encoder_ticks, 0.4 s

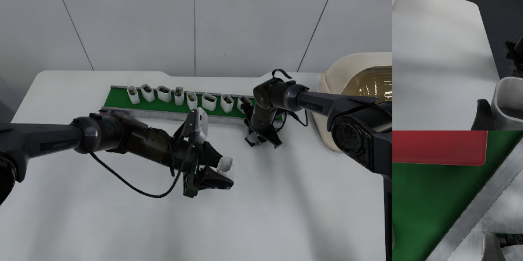R joints 22 132 -93 -11 50 89, 433 -161 19, 11 -5 -99, -86 -51 -7, 38. L joints -28 103 -51 -85 63 112, 212 -28 209, -19 -90 -38, -94 6 34, 48. Camera -13 33 677, 58 0 -82, -1 -100 0
2298,3550,990,1919,2618,3056,38,1730,3216,1463,1084,2766,3326,48

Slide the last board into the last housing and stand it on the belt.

2297,3553,991,1929,2616,3051,0,1730,3216,1463,1084,2766,3326,3
